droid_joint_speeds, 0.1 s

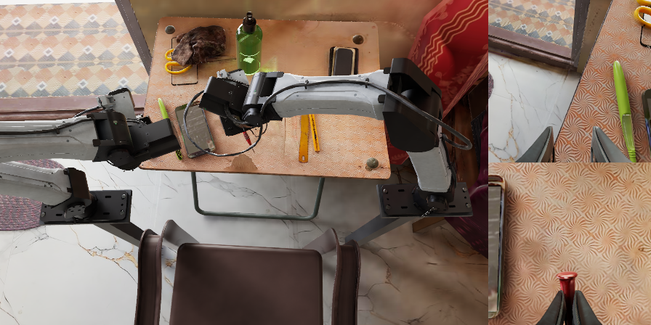R joints 73 121 95 -47 19 50, 195 34 73, 40 16 -90, 34 -94 -2, 8. L joints -72 69 37 -55 -45 -89, 168 275 96, 68 19 -71, 31 -95 4, 26. Camera -219 15 886, 34 1 -94, -2 -100 -2

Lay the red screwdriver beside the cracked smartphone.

[-0.07, 0.62, 1.03, -0.41, 0.01, 0.01, 0.97, 0.19, -0.69, -0.12, -0.39, 0.02, 0.27, 0.73]
